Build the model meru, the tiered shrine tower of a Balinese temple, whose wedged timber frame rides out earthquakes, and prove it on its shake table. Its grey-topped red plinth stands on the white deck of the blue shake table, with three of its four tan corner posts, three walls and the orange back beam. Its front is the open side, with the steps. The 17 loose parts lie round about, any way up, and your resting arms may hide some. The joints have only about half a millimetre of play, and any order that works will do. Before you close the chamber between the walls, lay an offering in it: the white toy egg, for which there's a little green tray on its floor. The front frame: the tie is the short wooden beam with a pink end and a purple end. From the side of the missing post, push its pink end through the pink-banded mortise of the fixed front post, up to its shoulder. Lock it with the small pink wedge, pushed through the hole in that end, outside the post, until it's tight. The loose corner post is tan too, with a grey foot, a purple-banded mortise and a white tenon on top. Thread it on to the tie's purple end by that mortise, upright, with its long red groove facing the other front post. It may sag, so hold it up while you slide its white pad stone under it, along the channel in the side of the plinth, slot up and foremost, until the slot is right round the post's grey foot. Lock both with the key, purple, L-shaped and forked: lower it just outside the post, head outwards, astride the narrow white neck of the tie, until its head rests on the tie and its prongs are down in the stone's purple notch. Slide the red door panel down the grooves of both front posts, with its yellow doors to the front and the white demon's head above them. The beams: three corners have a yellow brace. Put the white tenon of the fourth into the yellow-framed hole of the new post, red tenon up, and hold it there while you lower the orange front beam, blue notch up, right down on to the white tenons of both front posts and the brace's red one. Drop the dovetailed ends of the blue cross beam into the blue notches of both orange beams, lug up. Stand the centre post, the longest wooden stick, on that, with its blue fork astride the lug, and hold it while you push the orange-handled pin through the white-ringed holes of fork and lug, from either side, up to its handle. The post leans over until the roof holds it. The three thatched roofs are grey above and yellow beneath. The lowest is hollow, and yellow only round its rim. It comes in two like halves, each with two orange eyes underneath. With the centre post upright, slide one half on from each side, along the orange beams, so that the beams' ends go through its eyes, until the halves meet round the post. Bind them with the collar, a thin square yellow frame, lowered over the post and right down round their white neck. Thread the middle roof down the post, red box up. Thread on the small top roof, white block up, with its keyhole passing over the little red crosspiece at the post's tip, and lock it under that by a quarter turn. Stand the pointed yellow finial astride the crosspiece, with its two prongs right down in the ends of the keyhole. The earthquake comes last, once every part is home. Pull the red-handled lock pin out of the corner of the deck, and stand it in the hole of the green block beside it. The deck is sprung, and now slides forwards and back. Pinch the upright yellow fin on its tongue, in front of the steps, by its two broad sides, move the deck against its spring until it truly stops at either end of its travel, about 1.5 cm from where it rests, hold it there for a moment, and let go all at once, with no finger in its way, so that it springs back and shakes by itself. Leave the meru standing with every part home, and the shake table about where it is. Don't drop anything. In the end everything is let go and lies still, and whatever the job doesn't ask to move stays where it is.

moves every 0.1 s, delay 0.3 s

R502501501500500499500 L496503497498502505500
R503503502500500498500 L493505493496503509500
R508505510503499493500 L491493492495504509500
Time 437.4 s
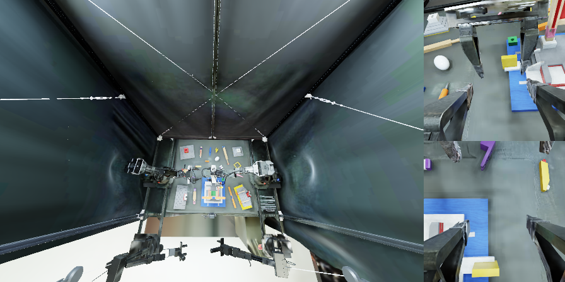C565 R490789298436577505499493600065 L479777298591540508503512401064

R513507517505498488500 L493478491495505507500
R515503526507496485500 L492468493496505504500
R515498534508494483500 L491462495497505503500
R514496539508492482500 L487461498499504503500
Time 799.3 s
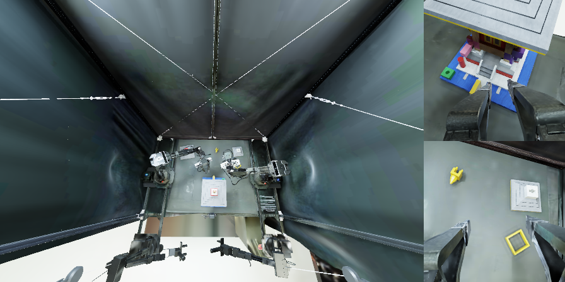C565 R541757331510570571598482504063 L493767298533553422409494458018

R525567488501537504500
R535575485502538500500
R542569484504536497500
R545562484506534495500
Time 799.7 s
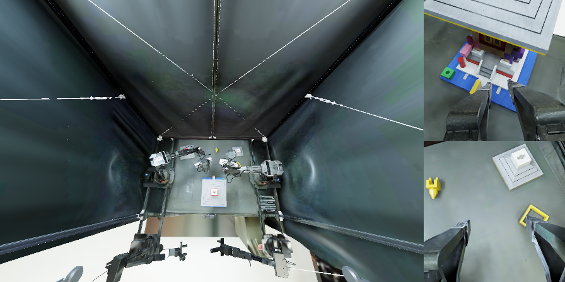C565 R546773330531573561590498457063 L493767298533553422409494458018

R542547486506527493500
R537536487505520492500
R526520492503511494500
R517509496501505496500
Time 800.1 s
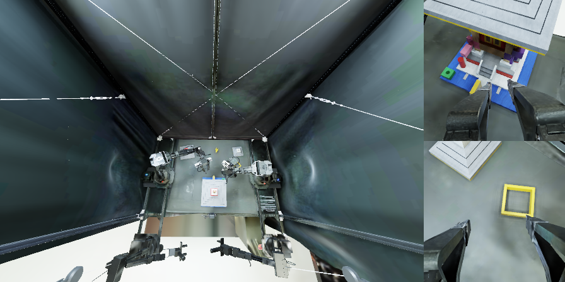C565 R558795324555568547564501423063 L493767298533553422409494458018

R510503498
R509501498
R509501499
R509500499
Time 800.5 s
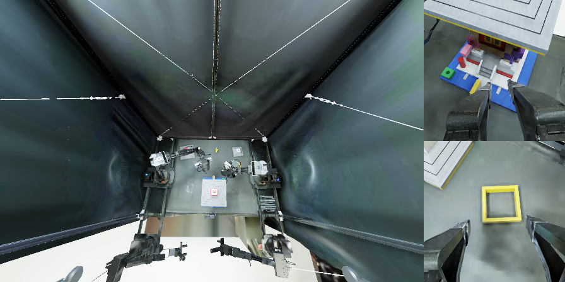C565 R562800323562566544557501418063 L493767298533553422409494458018

R507500499
R504499499
R502499500
hold
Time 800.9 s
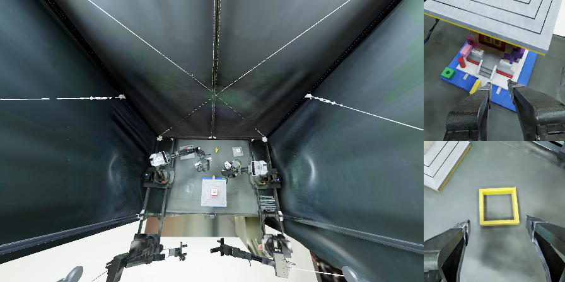C565 R564800322563564543557500418063 L493767298533553422409494458018

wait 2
R500502501
R500504501500500501500
R501507503
R503508504
R505510505
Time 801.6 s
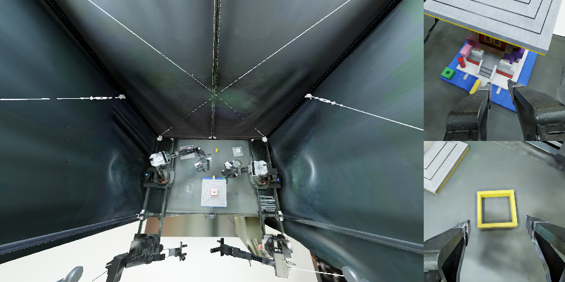C565 R565800323563564543556500417063 L493767298533553422409494458018

R506510506
R507511506
R508510505
R505508504
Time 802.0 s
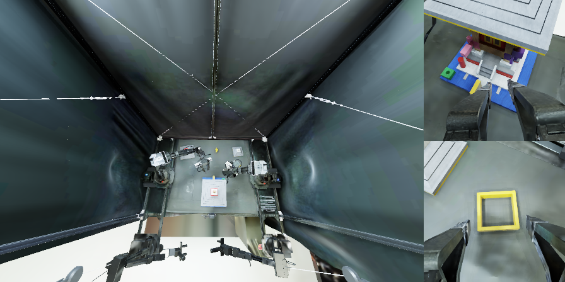C565 R566803324563565543556500417063 L493767298533553422409494458018

R505507503
R505507504
R505507504
R505506503
